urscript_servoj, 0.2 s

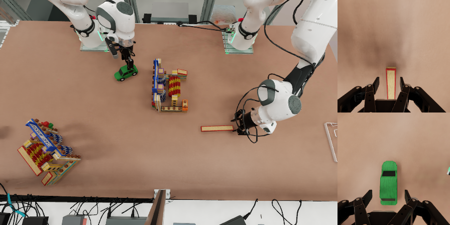R joints -11 -8 68 -156 -10 146 124, 246 -245 101, 12 -22 -97, -87 -49 1, 81. L joints 11 35 -20 -112 -10 146 -91, 616 396 53, 0 -26 -97, 100 4 -1, 57. Camera 839 24 935, -32 0 -95, -1 100 0
servoj([-0.1992, -0.1386, 1.1826, -2.7224, -0.1817, 2.5502, 2.1721]) # right
rq_move(19) # right
servoj([0.1982, 0.6039, -0.3410, -1.9496, -0.1777, 2.5418, -1.5798]) # left
rq_move(91) # left

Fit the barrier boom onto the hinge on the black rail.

rq_move(18) # right
servoj([0.1922, 0.6079, -0.3358, -1.9459, -0.1733, 2.5438, -1.5855]) # left
rq_move(90) # left
